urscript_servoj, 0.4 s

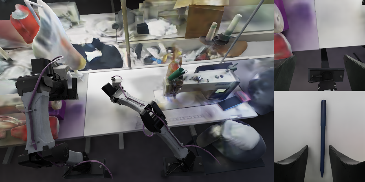R joints 48 147 126 -35 30 35, 450 115 19, 69 2 -73, 5 -100 2, 38. L joints 12 86 110 -86 6 9, 280 326 306, 48 0 -88, 2 -100 1, 87. Camera -89 -13 901, 56 -1 -83, -2 -100 -1
servoj([0.8349, 2.5683, 2.1969, -0.6188, 0.5231, 0.6137]) # right
rq_move(143) # right
servoj([0.2067, 1.4989, 1.9268, -1.5054, 0.1029, 0.1601]) # left
rq_move(0) # left

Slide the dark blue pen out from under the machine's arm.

servoj([0.8222, 2.5772, 2.1984, -0.6068, 0.5275, 0.6203]) # right
